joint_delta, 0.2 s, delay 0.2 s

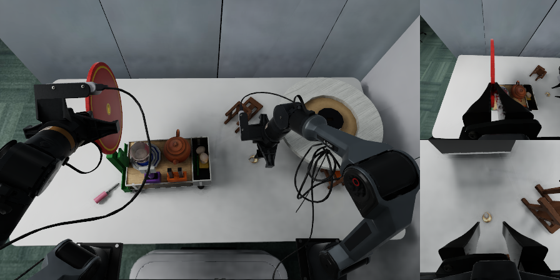R joints 21 110 -65 10 48 -77, 317 -151 70, 1 17 -98, 100 3 2, 45. L joints -26 56 -62 27 59 -37, 274 260 355, 73 5 -68, 6 -100 -1, 8. Camera 2 12 837, 41 -2 -91, -1 -100 1

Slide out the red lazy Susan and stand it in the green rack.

R509511517503491485501 L491495501520485492492
